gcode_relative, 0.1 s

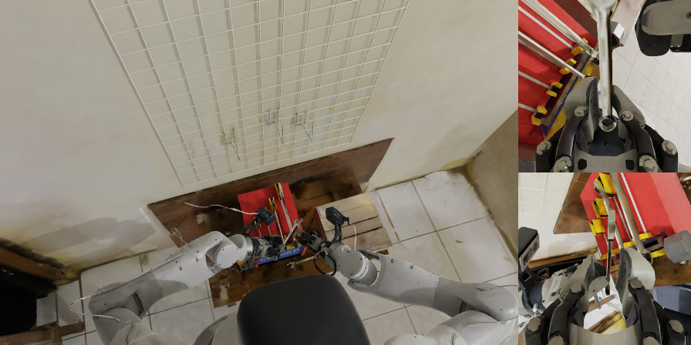R 383 -84 260, 58 56 -59, -18 -62 -76, 25. L 352 -24 222, 19 -78 -60, -56 -59 58, 14. Camera 54 43 1481, 41 1 -91, 0 -100 -1

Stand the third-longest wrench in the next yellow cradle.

T1 G91 G1 X0.0 Y0.0 Z0.0 A0.0 B0.0 C0.0 S25.2
T2 G91 G1 X2.3 Y-1.2 Z0.3 A-0.8 B-0.1 C-0.4 S0.0
